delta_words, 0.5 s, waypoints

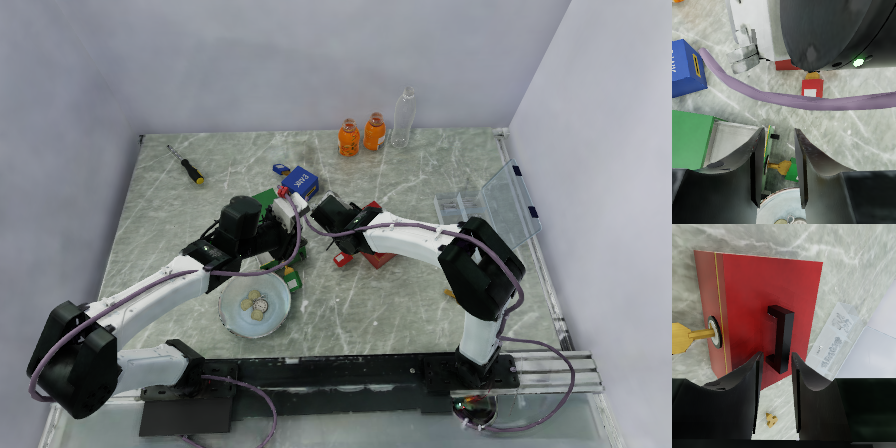R 100 859 504, 21 72 67, 53 -65 54, 24. L -78 789 448, 69 47 55, 62 1 -78, 27. Camera 952, 0 85 52, 100 0 0

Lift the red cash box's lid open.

R left 2 up 10 away 9 tipaway 3 cw 2 tipleft 1 close 1 L left 1 down 5 near 3 tipnear 1 tipleft 1 close 1
